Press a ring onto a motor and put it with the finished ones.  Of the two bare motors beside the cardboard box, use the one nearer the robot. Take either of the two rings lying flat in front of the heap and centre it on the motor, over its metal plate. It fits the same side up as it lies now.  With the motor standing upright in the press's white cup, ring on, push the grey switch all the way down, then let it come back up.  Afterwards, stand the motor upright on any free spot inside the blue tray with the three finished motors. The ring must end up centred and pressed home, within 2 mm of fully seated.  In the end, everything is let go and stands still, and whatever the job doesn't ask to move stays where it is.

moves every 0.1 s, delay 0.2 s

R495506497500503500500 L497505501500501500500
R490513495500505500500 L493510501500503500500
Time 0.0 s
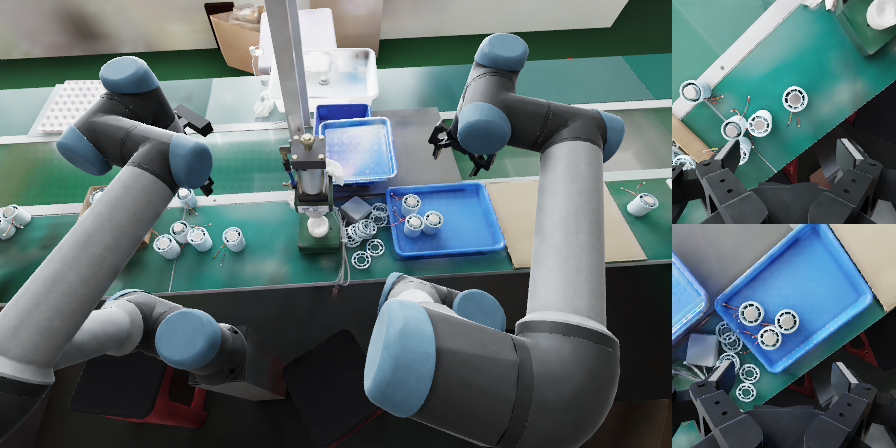C559 R571654387502600504581500441085 L418657377501600500580499440085

R479525489499511500500 L486519502500506500500
R472533486499514500500 L482525502500508500500
R465542482499518501500 L477534503499510501500
R464545481500519501500 L474538503499511501500
R462547480499520501500 L471542504499512501500
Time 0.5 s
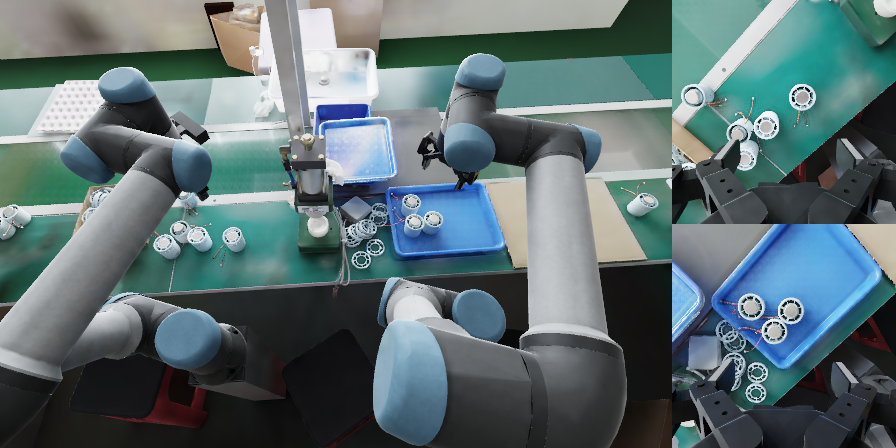C559 R562665383503600503569500428085 L412665379501600500574499433085

R462547480499520501500 L470542503500512500500
R462547480499519501500 L470543503500513500500
R462547479499519501500 L470543503499513500500
R461547479499519501500 L470543503499513501500
R461547479499520501500 L470543503499512501500
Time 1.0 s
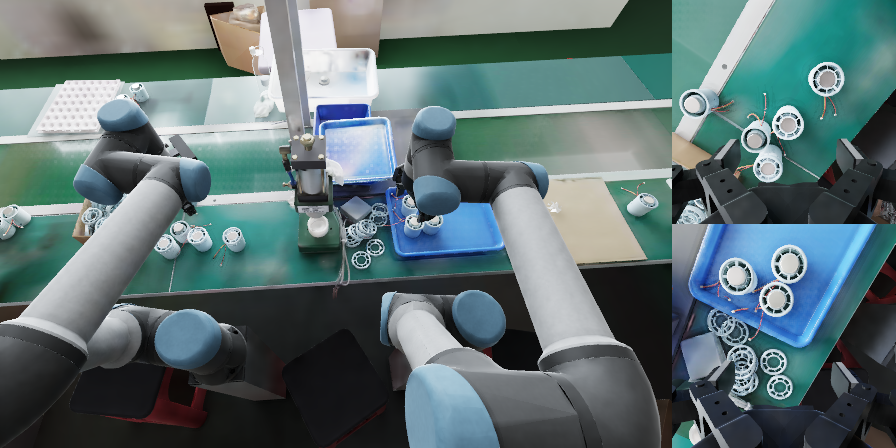C559 R545686374502600502544501410085 L399683381501600500559500419085

R462547480499520501500 L471542502500512500500
R462547479499520501500 L472541502499512500500
R465547481499519501500 L476537502499511500500
R466546483499518500500 L479534502499509500500
R473540487499515500500 L483528501499507500500
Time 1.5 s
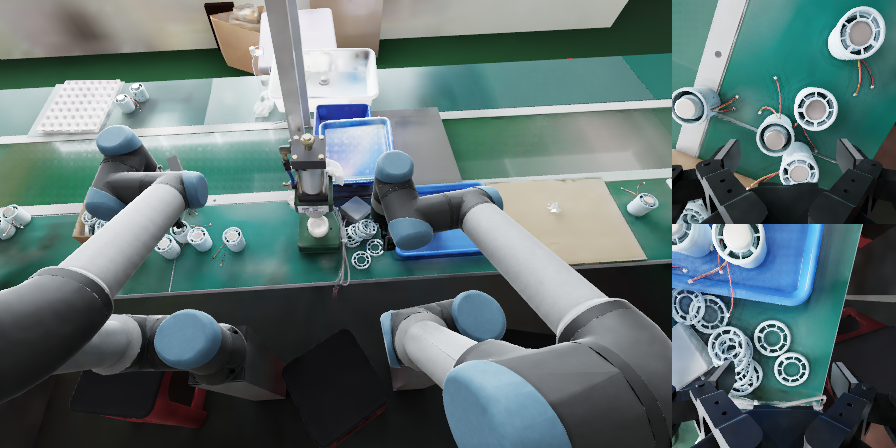C559 R528706365500600501513501401085 L386701383500600500542500409085

R478534489499513500500 L486524500499506500500
R486524493499509501500 L491517499500505500500
R490518494499506500500 L494513499500503500500
R496509496 L497507498
R499505496 L499505498
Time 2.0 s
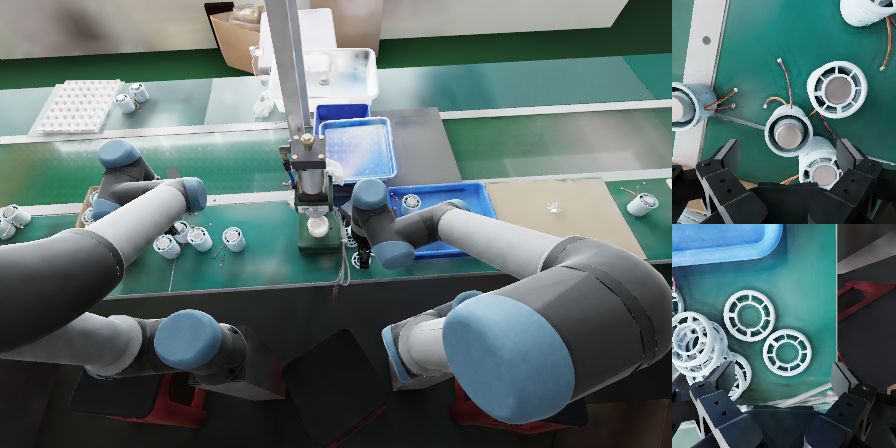C559 R519720362500600500495500400085 L380710384500600501534501406085

R501502497 L499502497
R500502497 L500502497
R500502497 L500502497
L500502498
hold
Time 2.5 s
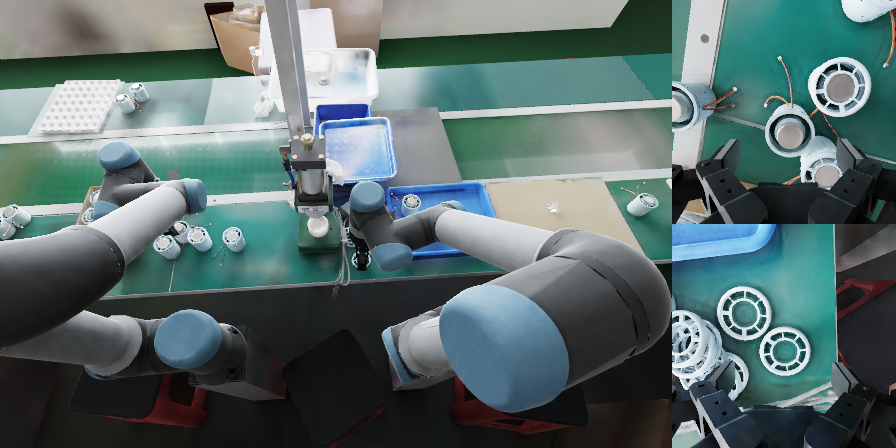C559 R518721361500600500494500400085 L380711384500600500534500406085

hold
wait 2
R501507500500500500486 L500510499500500500492
R501514500500500500486 L500519499500500500492
R501521500500500500486 L500530499500500500493
R501522500 L499534500
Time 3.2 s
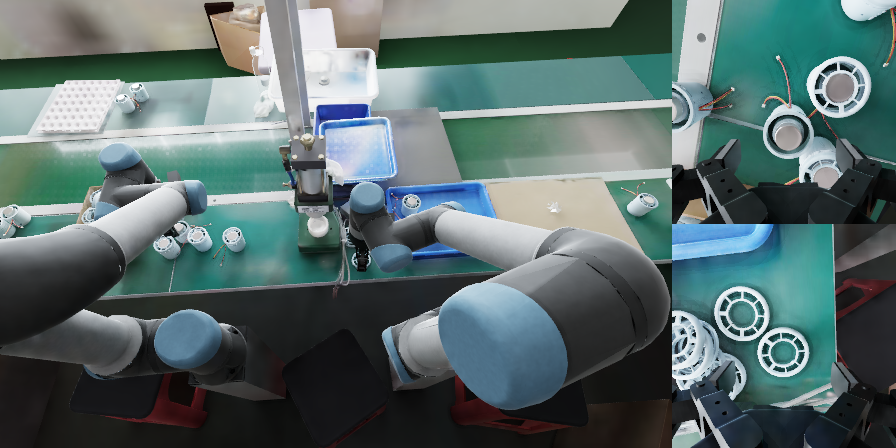C559 R518723361500600500494500400071 L380714383500600500534500406077

R501518500 L499529500
R501513500 L500521500
R500506500 L500509500
R500502500 L500504500
hold
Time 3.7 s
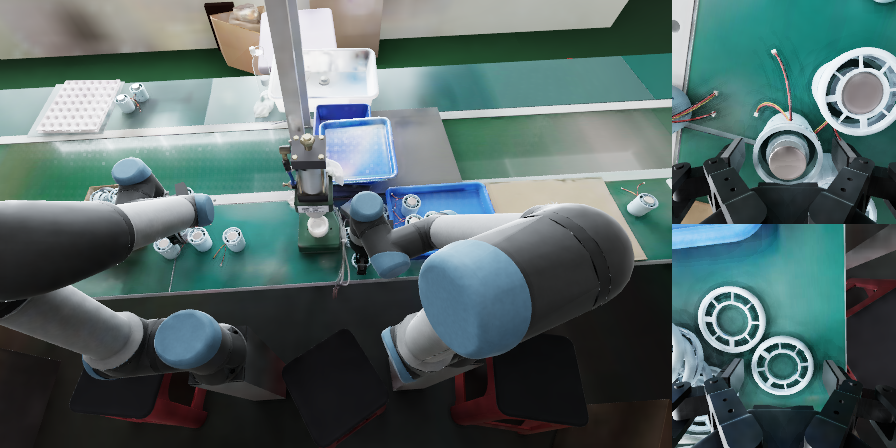C559 R519731361500600500494500400070 L380725383500600500534500406077

hold
R500500501500500500460 L500500501500500500460
R500499501500500500460 L500500501500500500460
R500499501500500500460 L500499501500500500460
R500499501500500501460 L500499500500500500460
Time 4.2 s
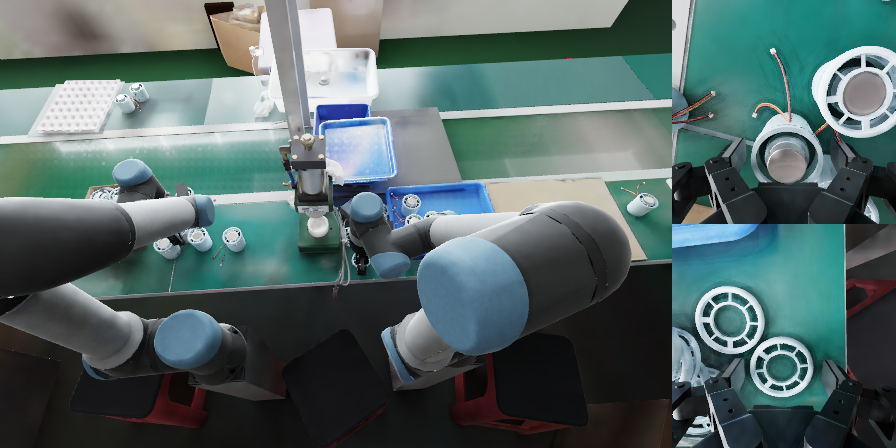C559 R519731361501600500494500400054 L380726383500600500534500406061

R500500500500500500500 L500500500
R500500500
hold
R500499501500500500514 L500500500500500500514
hold
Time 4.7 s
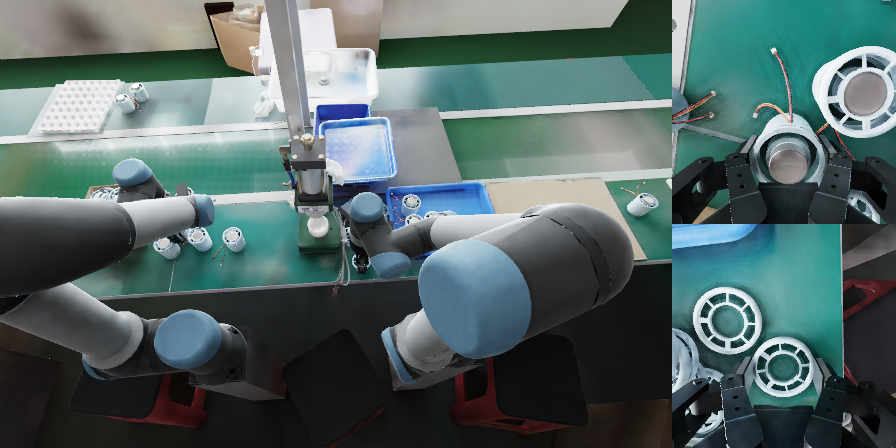C559 R519730360501600499494499400052 L380726383500600500534500406050

R500495501500500500460 L500489500500500500460
R500491501500500500460 L500478500500500500460
R500485501501500501460 L501459500500501500460
R500482500501500501460 L503449499500502500460
R498479500501500501461 L511450496500505500460
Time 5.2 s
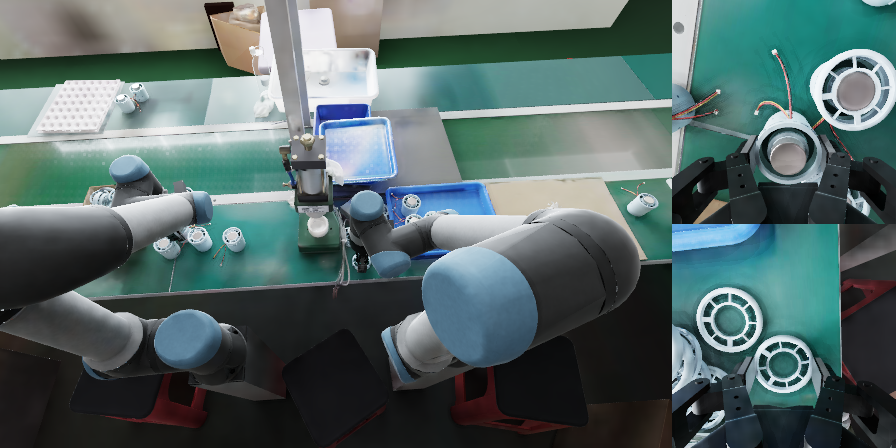C559 R519728360501600499494499400038 L380719383500600499534499406051

R497479499500501500476 L519460494500507500460
R494479498500501500488 L535479487501510500490
R492480496 L546490483501510500490
R490481495500502500500 L559499477501511500490
R489483494 L564499475500512500490
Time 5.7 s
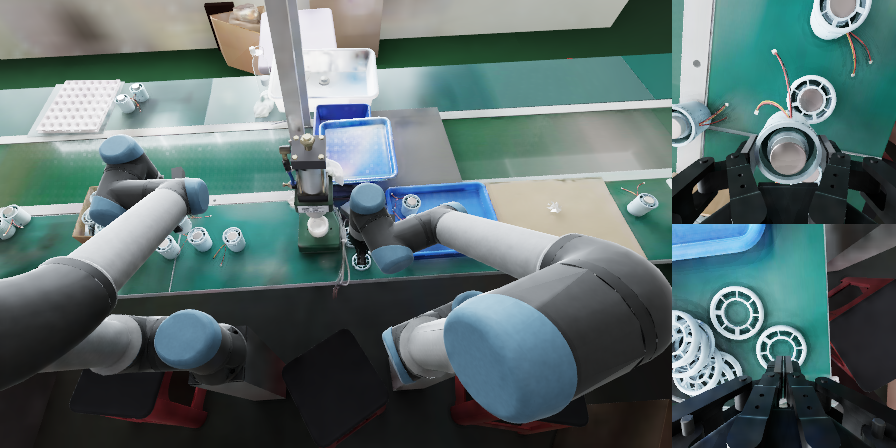C559 R517719359500600500493500400001 L391704379500600500523500403051

R487484493500503500499 L568500472500513500490
R486485492501503500499 L567500472500512500490
R486486492501504500499 L567500472500512500490
R487487493500503500499 L567500472500512500490
R489488494 L568500472500513500490
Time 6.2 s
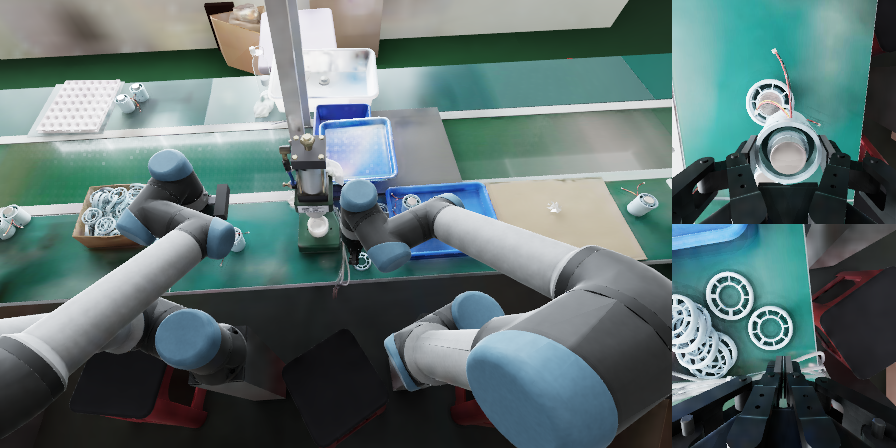C559 R512712356500600500488500401001 L422703367500600500504500400051

R490489495500502500499 L567501472500512500490
R492492496 L566512474500510501490
R494494497 L563523477500507501490
R497497499 L553535483500504501490
R499498500 L544538488
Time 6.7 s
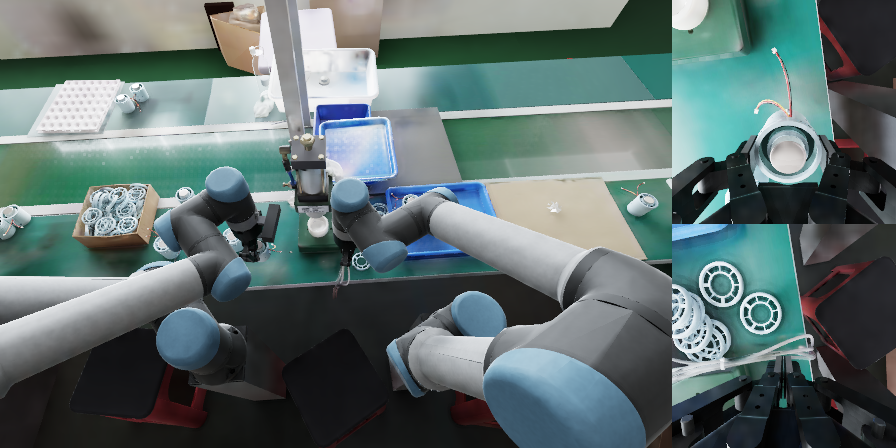C559 R508708353500600500486500401001 L453707356500600500487500401051

L525539493
L513538496
L502528499
L501520499
L499508499
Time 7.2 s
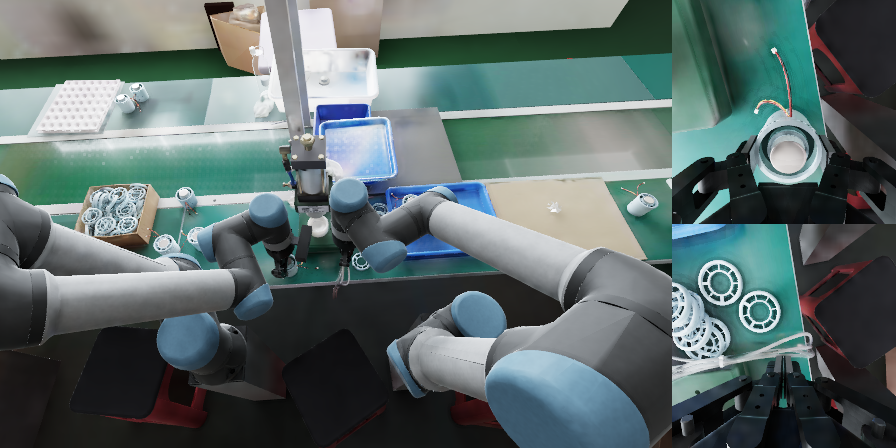C559 R507707353500600500486500401001 L465723353500600500485500401051

L500500500
L500500500
L500492500
L500496500
hold
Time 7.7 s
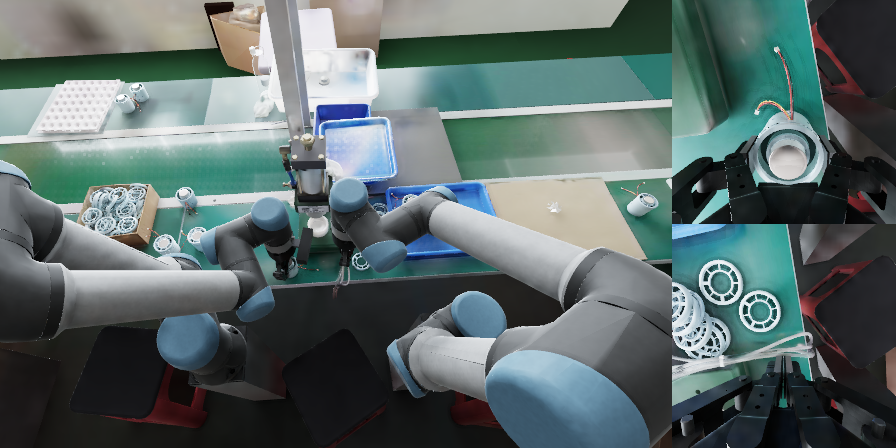C559 R507707353500600500486500401001 L465723354499600500485500401051

hold
hold
R506506504500498500540 L500502500
R513511507500496500540 L500504500
R522519513500493500540 L500505500500500499490
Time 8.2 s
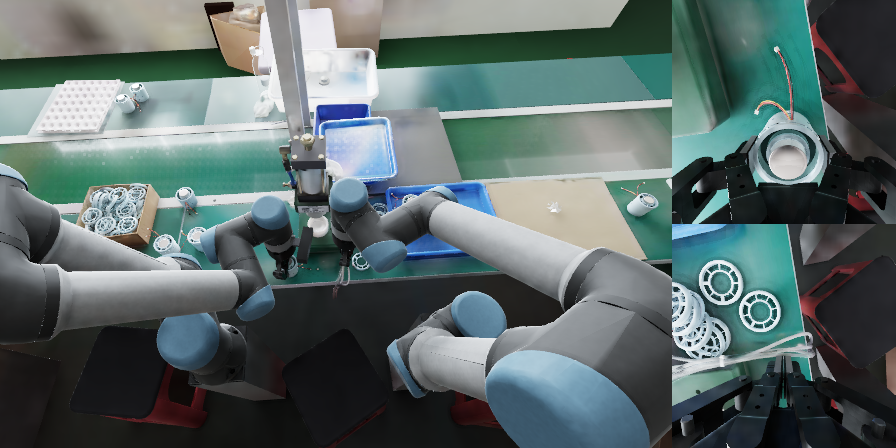C559 R508707353500600500486500401001 L465723354499600500485500401051

R527523515500492500540 L500505500
R525532514500493500540 L499503500
R520538510499495500531 L499502499
R510539504499497500519
R505537501499499500507
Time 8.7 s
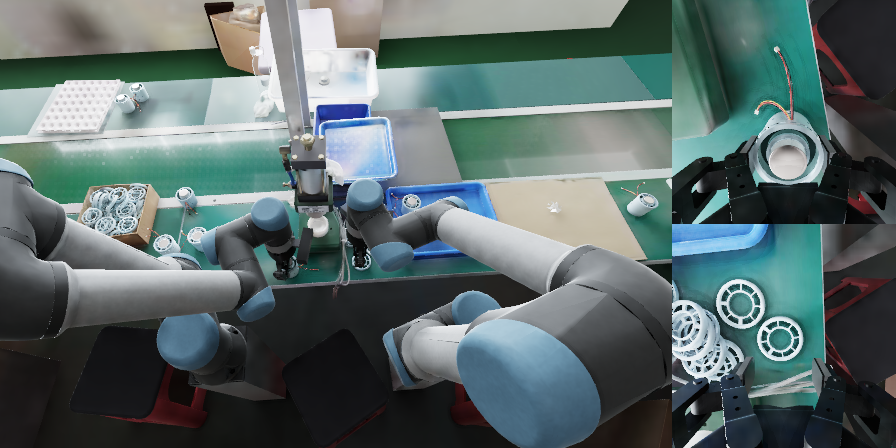C559 R518719360500600501496501400064 L465724354500600500485500401051

R500527498
R500520498
R500509498
R501505498
R501502498
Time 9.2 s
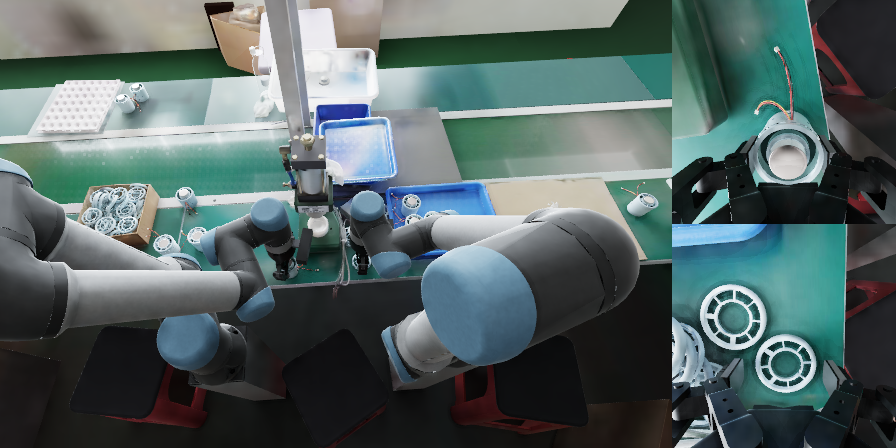C559 R519730361500600500497500400071 L465724353500600500485500401051

R500502498
R500502498
R500501498
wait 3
R500501500500500500460 L500500500500500500522
R500501500500500500460 L500500500500500500522
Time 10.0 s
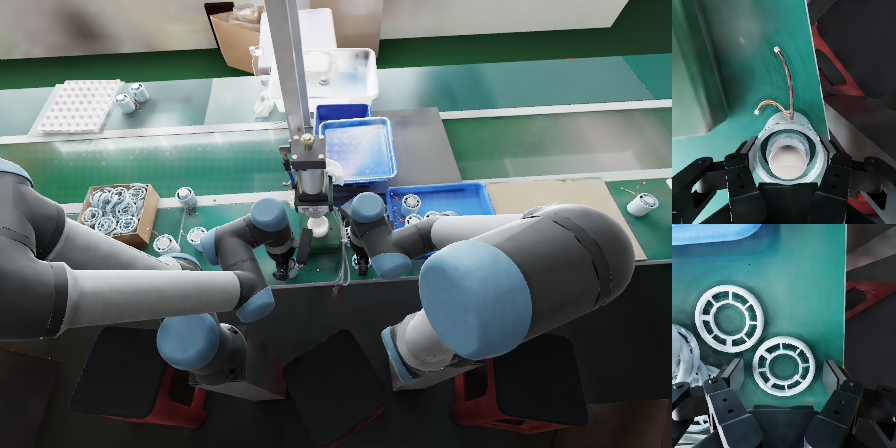C559 R519730360500600500497500400071 L465724353500600500485500401051

R500501500500500500460 L500500500500500500522
R500500500500500500460 L500500500500500500515
R500500500500500500460 L501500500499500495500
R500500500500500500460 L501501500498500489500
R500492500500500500460 L501501500496500479500
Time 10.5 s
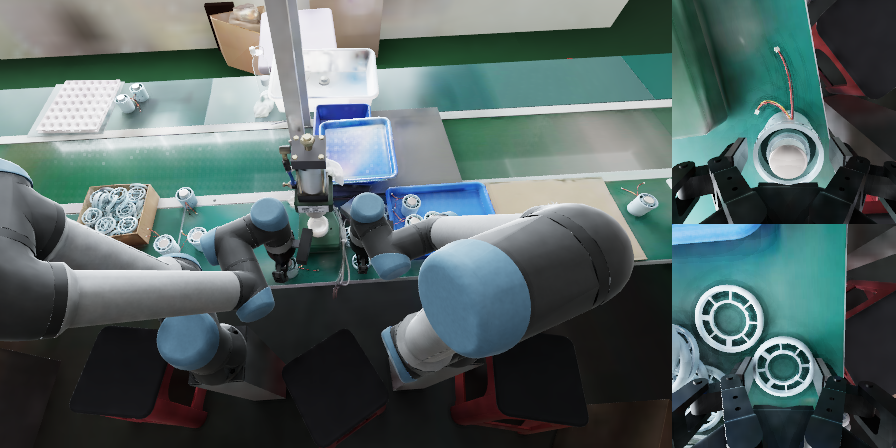C559 R519730360500600500497500400052 L465724353502600500485500401072

R500484500 L501501500496500473500
R497471499 L501501500495500469500
R494464498500501500490 L501502500494500468500
R483461493501504500490 L500502500494500468500
R475464489501506500490 L500502500494500467500
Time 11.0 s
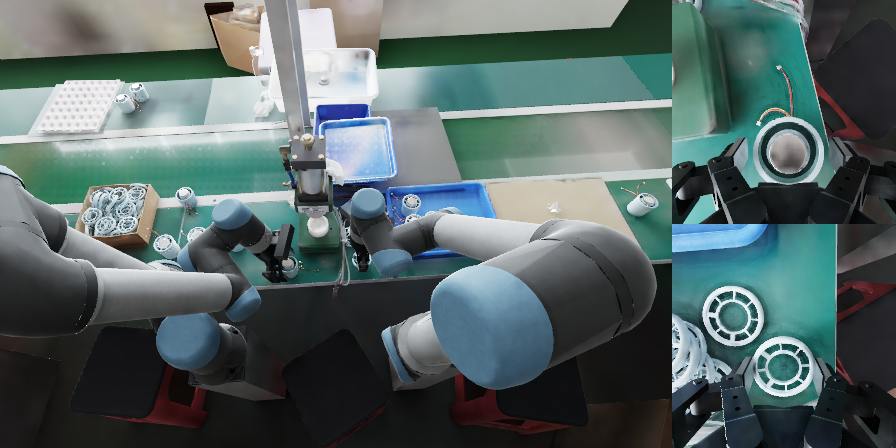C559 R518722359500600499497499400052 L466725353542590494485501401072

R466470486501507500490 L500501499494500468500
R463475487500507500490 L500501500494500468500
R458484490500506500490 L499501500495500472500
R454490493500504500490 L499502501496500476500
R452498497 L499501501497500484500
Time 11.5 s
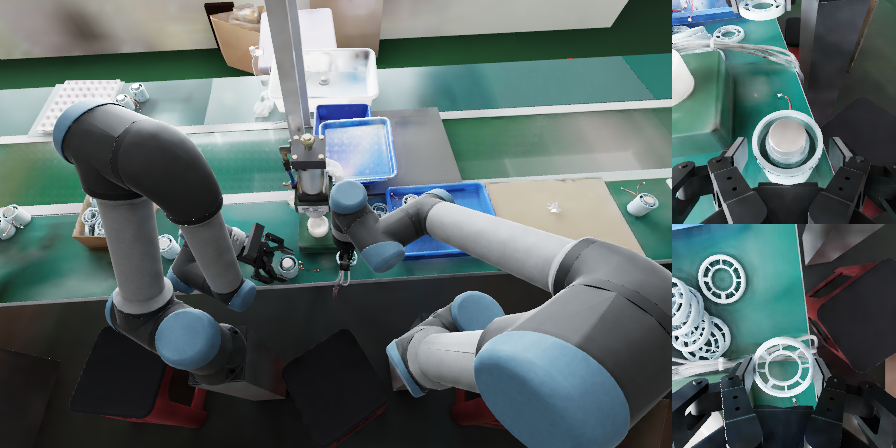C559 R504709353500600500487500401052 L466725353581557488485500401072

R451502499 L500501501498499489500
R454505500 L500501501499499495500
R455504500
R466502500
R475501501
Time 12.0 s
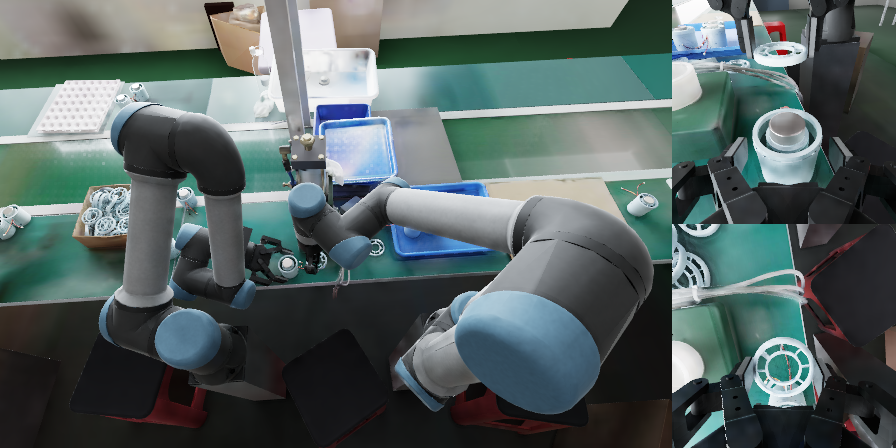C559 R483710352500600499485499401052 L467725353590542487485500401072

R488501501
R494500501
hold
hold
hold
